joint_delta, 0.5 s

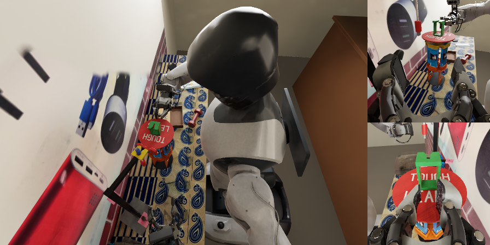R joints -47 -8 38 -116 -27 -48 -15, 333 -125 361, 12 99 -1, 99 -12 -1, 24. L joints -4 21 31 -119 56 -44 59, 256 254 374, 37 -92 16, -93 -37 0, 68. Camera 168 380 1055, 5 -57 -82, -100 -9 0

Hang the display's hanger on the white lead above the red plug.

R500488499505487499499499 L500500500500500500500501
